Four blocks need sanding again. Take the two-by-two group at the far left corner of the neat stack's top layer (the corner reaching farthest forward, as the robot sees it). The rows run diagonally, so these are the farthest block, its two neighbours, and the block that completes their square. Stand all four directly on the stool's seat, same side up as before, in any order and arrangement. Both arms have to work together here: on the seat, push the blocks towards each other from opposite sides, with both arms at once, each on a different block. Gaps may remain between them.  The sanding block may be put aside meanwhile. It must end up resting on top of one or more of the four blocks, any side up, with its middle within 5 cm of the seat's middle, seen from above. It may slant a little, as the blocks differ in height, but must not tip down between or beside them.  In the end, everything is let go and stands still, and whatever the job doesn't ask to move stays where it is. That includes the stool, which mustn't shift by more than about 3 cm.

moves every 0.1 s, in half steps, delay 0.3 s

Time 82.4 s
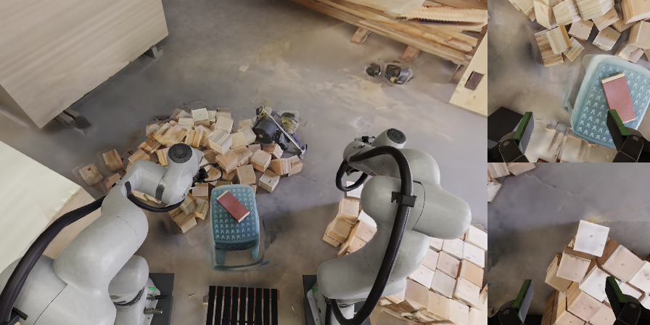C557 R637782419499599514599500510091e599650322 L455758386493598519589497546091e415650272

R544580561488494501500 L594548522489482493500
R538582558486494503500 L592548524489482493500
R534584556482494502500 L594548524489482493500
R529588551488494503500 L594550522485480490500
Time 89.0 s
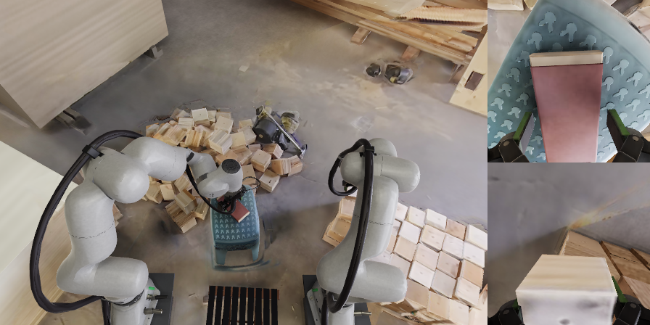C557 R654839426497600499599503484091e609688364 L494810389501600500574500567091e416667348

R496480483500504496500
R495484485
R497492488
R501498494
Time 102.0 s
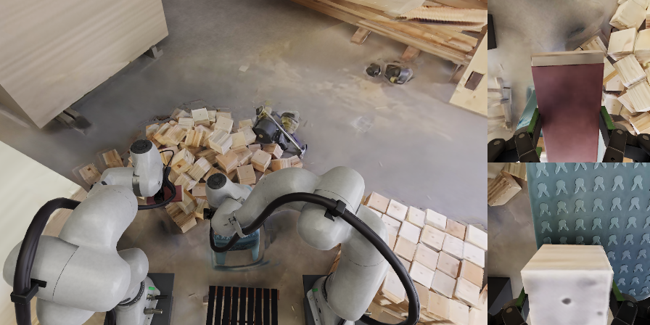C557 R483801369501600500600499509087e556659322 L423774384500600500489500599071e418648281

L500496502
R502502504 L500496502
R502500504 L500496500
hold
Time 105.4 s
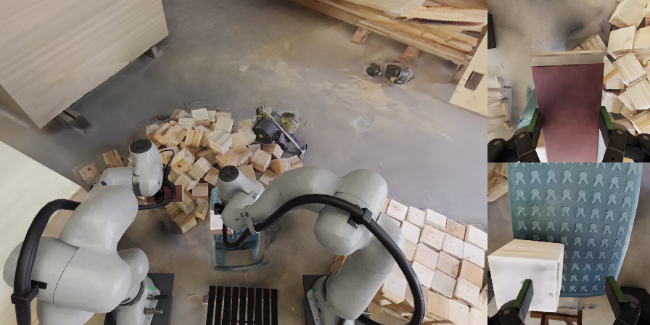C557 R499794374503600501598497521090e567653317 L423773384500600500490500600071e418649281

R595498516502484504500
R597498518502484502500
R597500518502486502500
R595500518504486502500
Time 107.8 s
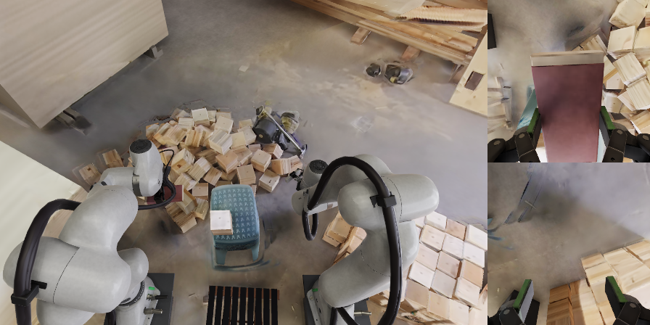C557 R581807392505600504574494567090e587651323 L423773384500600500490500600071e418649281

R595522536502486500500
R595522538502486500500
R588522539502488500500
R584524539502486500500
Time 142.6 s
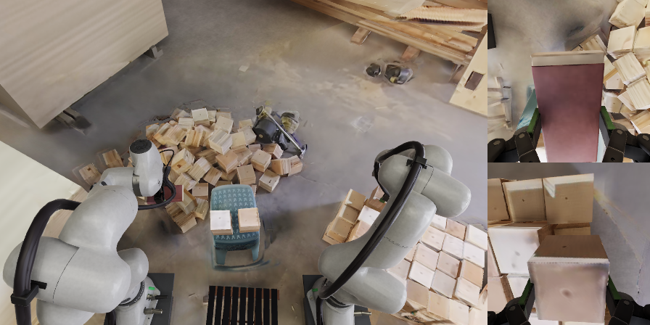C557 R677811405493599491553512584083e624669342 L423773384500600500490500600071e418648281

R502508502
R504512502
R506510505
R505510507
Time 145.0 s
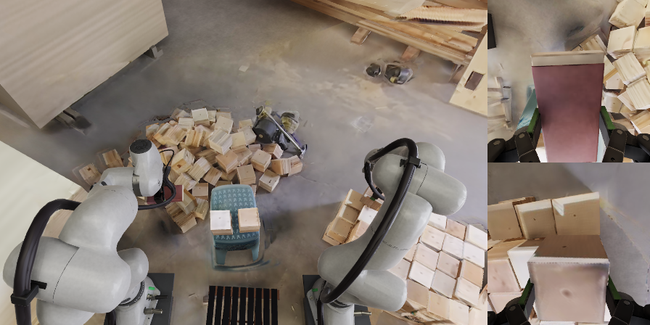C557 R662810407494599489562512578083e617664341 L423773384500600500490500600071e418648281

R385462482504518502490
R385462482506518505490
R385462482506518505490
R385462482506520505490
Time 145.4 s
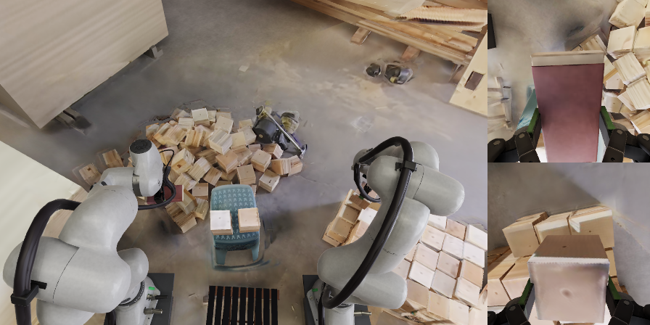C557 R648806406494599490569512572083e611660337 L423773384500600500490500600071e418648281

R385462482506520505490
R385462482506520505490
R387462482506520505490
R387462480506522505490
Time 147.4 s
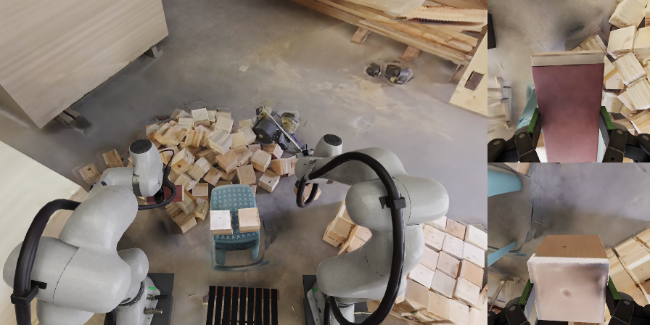C557 R576792405493600496593508537083e590649320 L423773384500600500490500600071e418648281

R401464482502520504490
R399464486502520504490
R399462488502520504490
R401464490502520504490
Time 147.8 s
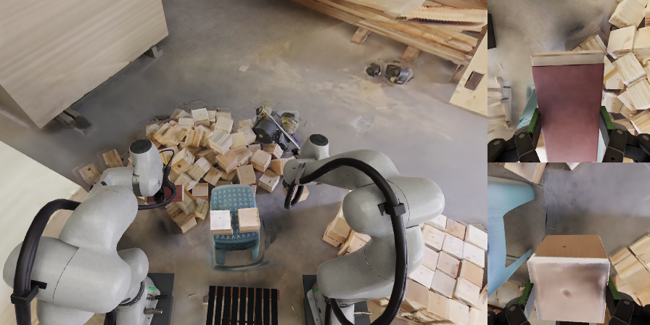C557 R562790403492600497596509528083e587649318 L423773384500600500490500600071e418648281

R401464490502518504490
R403466490500518504490
R403470488500518502490
R403474488500516502490
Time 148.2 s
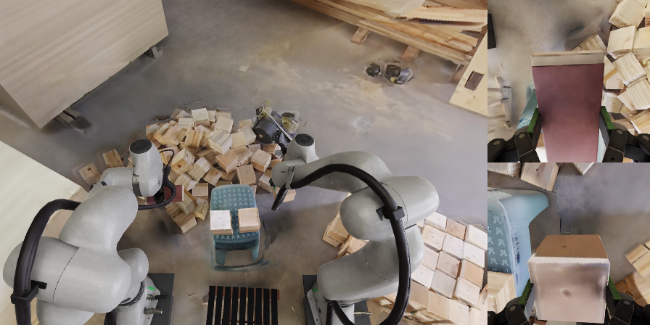C557 R547787403491600499598509519083e585649317 L423773384500600500490500600071e418648281

R403480488498510500490
R403486488
R403492490
R403496490
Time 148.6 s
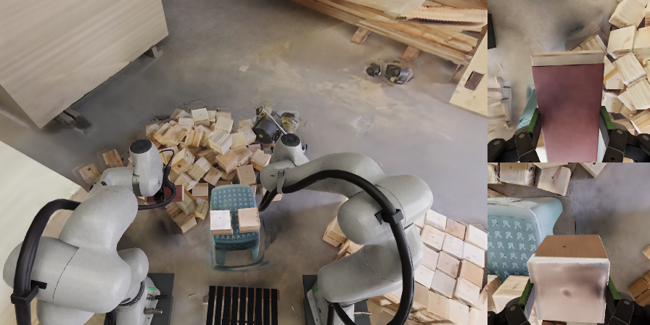C557 R533783402490599501599510511083e582649317 L423773384500600500490500600071e418648281

R401500490
R401502490
R401502490
R399500490
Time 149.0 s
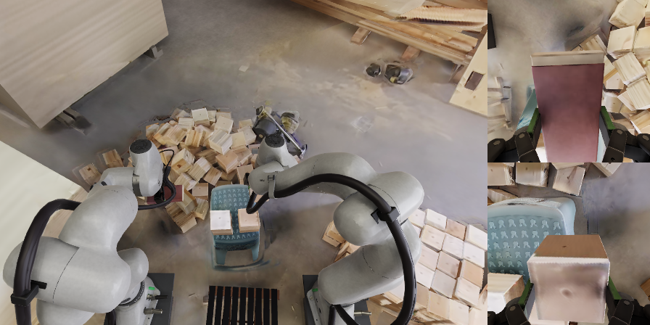C557 R519782400490599502599510510083e579650319 L423773384500600500490500600071e418648281

R399500490
R399498490
R399498490
R399500490
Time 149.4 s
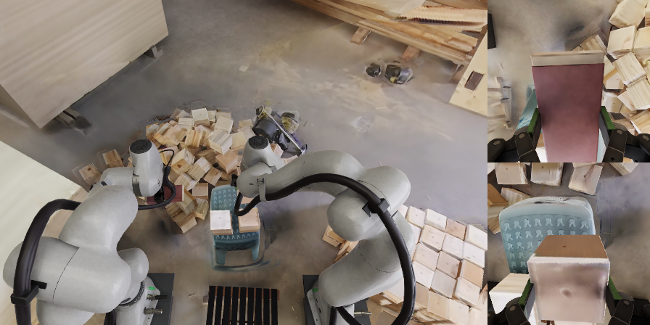C557 R505782398490599501599510510083e575652323 L423773384500600500490500600071e418648281

R399500490
R403512488
R411522489
R437520491
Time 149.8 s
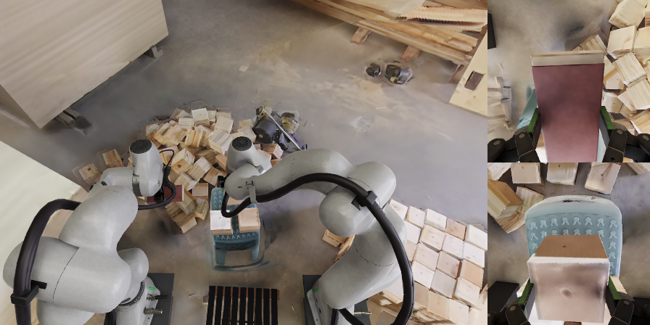C557 R491782397490599501599510510083e570655327 L423773384500600500490500600071e418648281

R458532494
R476536496
R484538496
R486528499
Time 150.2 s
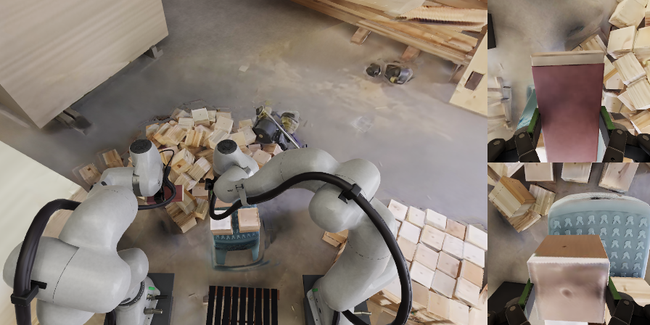C557 R480786395490599501599510510083e566659331 L423773384500600500490500600071e418648281

R488524501
R488520503
R490516503
R492512503
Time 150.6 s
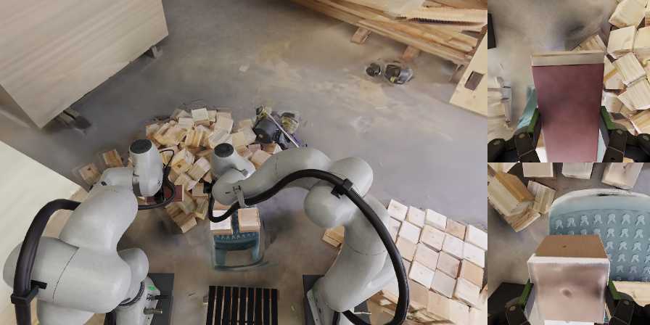C557 R480791394491600499599509510083e564662334 L423773384500600500490500600071e418648281

R492512503
R492514503
R492516503
R492514503
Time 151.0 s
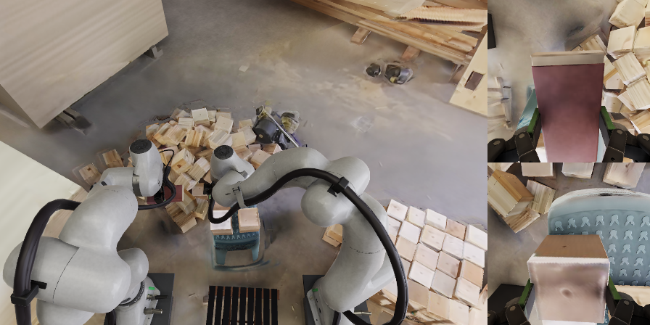C557 R479794394491600499599509510083e563663335 L423773384500600500490500600071e418648281

R492508501
R492502503
R492498503
R492498503
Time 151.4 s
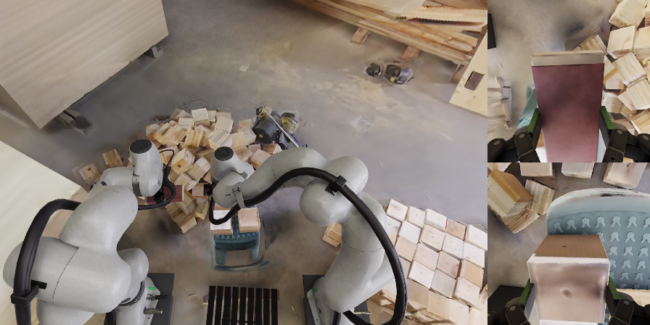C557 R480796394491600499599509510083e562664336 L423773384500600500490500600071e418648281

R492498501
R492498501
R494500499
hold
hold
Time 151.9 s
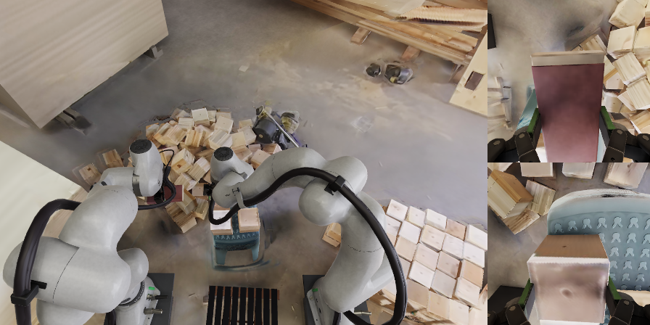C557 R479796394490600500599510510083e562664336 L423773384500600500490500600071e418648281

hold
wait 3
R500498500500500500514
R500498500500500500508
R500498500500500500508
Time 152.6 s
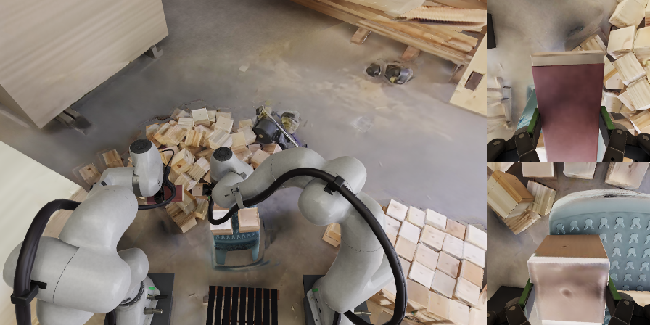C557 R478796394490600500599510510083e561664337 L423773384500600500490500600071e418648281

hold
R504502496
R507504495
R507506495
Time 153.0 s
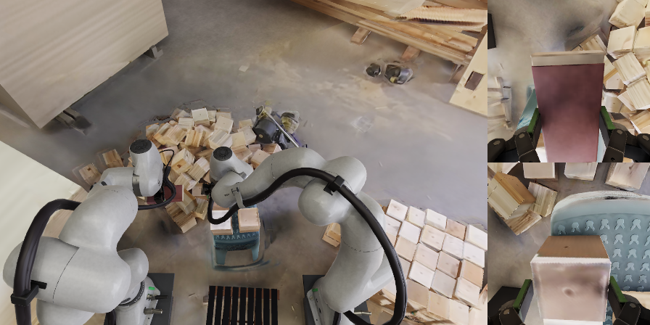C557 R478795395490599500599510510090e561664337 L423773384500600500490500600071e418648281

R507506495
R507506495
R507504495
R504502496
R502476498
R502448500
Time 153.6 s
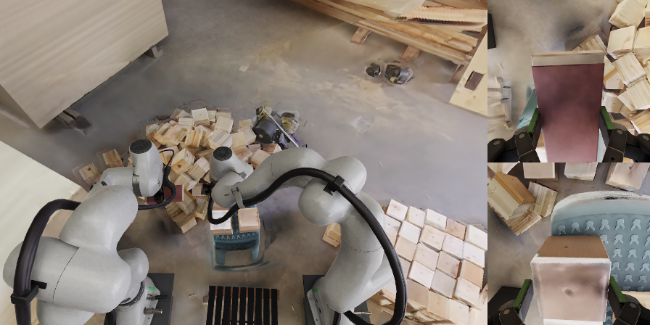C557 R478796394490600500599510510090e561664336 L423773384500600500490500600071e418648281

R508424499
R514402497
R541420494500494502500
R565444491498488502500
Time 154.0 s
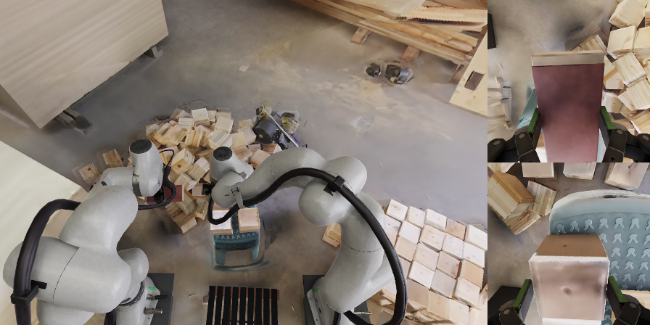C557 R479794395491600500599509510090e562663335 L423773384500600500490500600071e418648281

R590478485496482502500
R604498483496480502500
R605506481496480504500
R598504482497480506500
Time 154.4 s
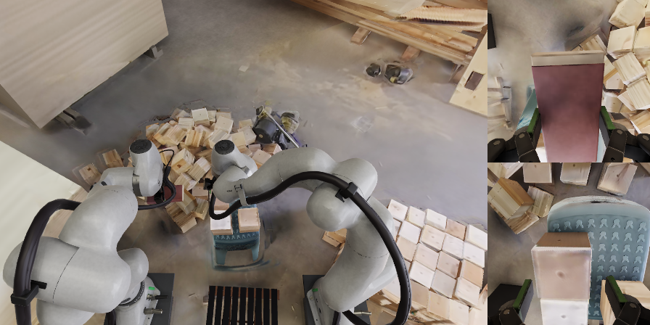C557 R485785396492600502599507513090e567659331 L423773384500600500490500600071e418648281

R596502482499478506500
R594500484501478506500
R594500484502478504500
R594498484502480504500
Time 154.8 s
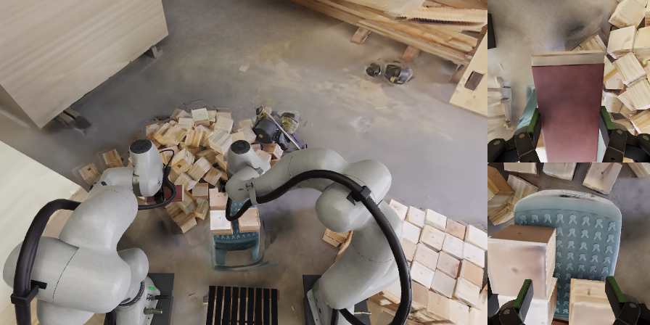C557 R501789396494600499597506522090e572655328 L423773384500600500490500600071e418648281

R596498486502480504500
R596498488501480506500
R598500490503480506500
R597500492504480504500
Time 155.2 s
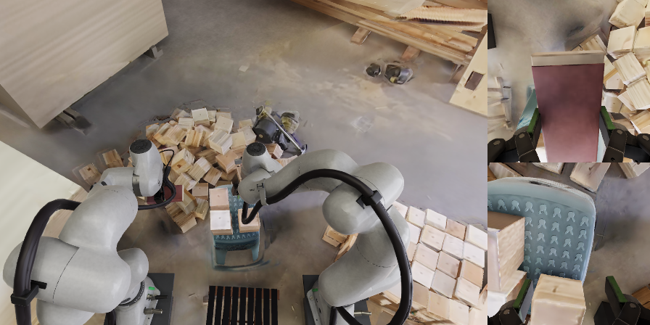C557 R515792395495600498595505532090e576653325 L423773384500600500490500600071e418648281

R599500492504480504500
R597500492504480504500
R597500494504480504500
R599500494504480504500
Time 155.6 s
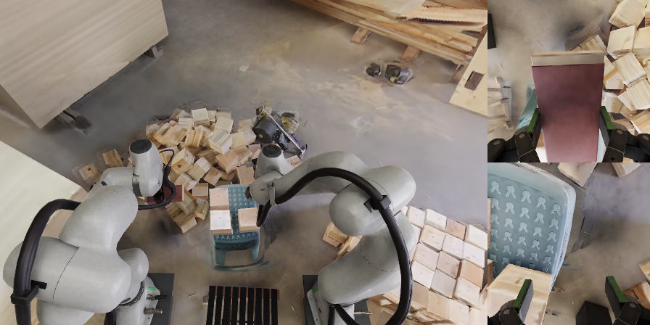C557 R529795394495600497591505540090e580651323 L423773384500600500490500600071e418648281

R599500494504482502500
R599500494506482503500
R597500496506482503500
R597500496506480505500
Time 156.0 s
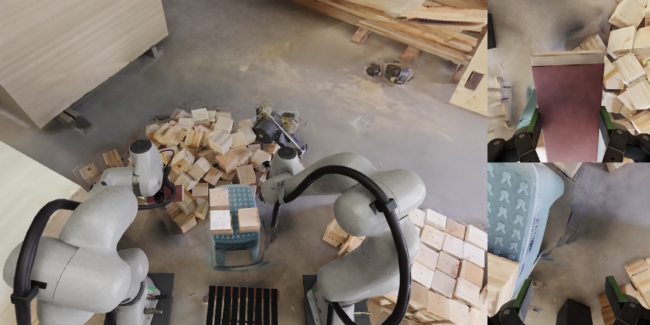C557 R544797394496600497587505549090e583650321 L423773384500600500490500600071e418648281

R597500496506480505500
R597500496506480505500
R599502496506480503500
R597502496506480503500
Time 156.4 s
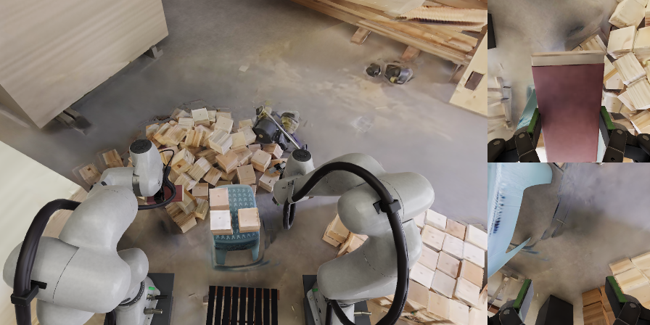C557 R558800393496600497582505557090e585650321 L423773384500600500490500600071e418648281

R597502496506480503500
R597502496506480503500
R599502498506480501500
R599504498506480501500
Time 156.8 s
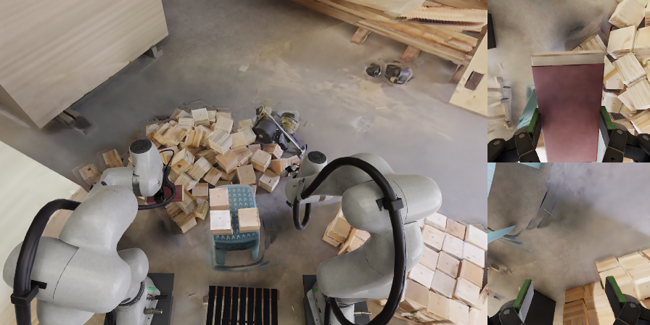C557 R572803393497600497577505564090e589650321 L423773384500600500490500600071e418648281

R599506498506480501500
R599510498504478500500
R600512500504478500500
R600516500504478500500
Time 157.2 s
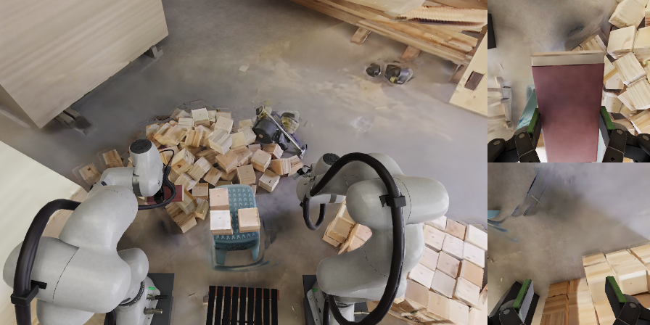C557 R587804392497600498571504570090e592650321 L423773384500600500490500600071e418648281

R600520502504478498500
R600524502504478498500
R600524502504478498500
R602524504502476498500
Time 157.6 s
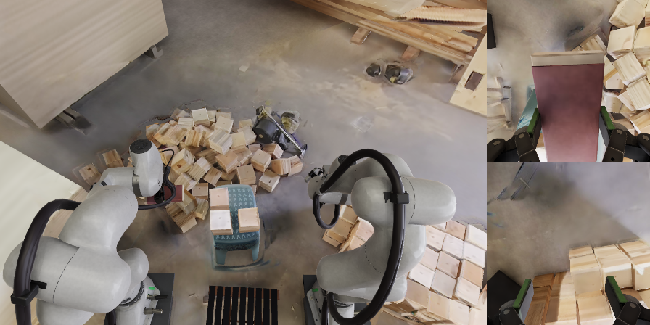C557 R601806392497600498565503576090e596650322 L423773384500600500490500600071e418648281

R604524509502476498500
R603524513502478498500
R605524515504478500500
R605526513504478498500
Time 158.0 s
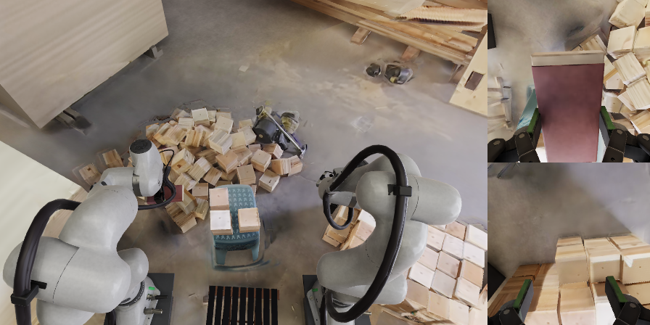C557 R615809390498600498557502582090e600652325 L423773384500600500490500600071e418648281

R605526511504476498500
R605526511502478498500
R577520512502482500500
R569526513502482498500
